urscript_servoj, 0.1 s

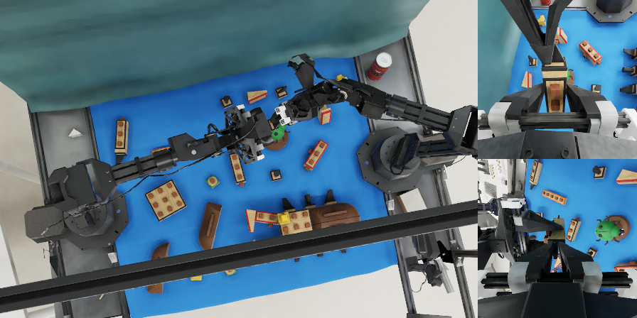R joints -34 -21 27 31 46 35, 126 -108 274, 0 69 -72, 30 -69 -66, 5. L joints 11 10 1 12 35 -3, 119 -66 228, 27 -64 -71, -96 -19 -19, 31. Camera -193 47 1399, 20 -3 -98, -18 -98 0
servoj([-0.5869, -0.3701, 0.4670, 0.5371, 0.8048, 0.6069]) # right
rq_move(236) # right
servoj([0.1846, 0.1793, 0.0230, 0.2092, 0.6066, -0.0591]) # left
rq_move(138) # left

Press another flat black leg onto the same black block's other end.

servoj([-0.5884, -0.3764, 0.4560, 0.5268, 0.8157, 0.6062]) # right
rq_move(255) # right
servoj([0.1790, 0.1744, 0.0118, 0.2205, 0.5992, -0.0614]) # left
rq_move(255) # left
